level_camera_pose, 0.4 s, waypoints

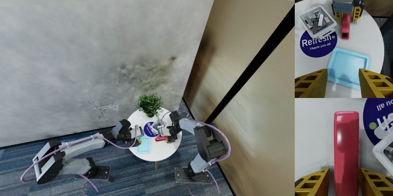R 124 869 335, -42 90 -9, -18 2 98, 40. L -66 781 301, 69 70 17, 25 -1 -97, 43. Camera 884, -1 77 64, 100 2 0
R531717334458590491482502598040 L484695325569570517525499403043

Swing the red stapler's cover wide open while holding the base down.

L484695325569570517525499403038
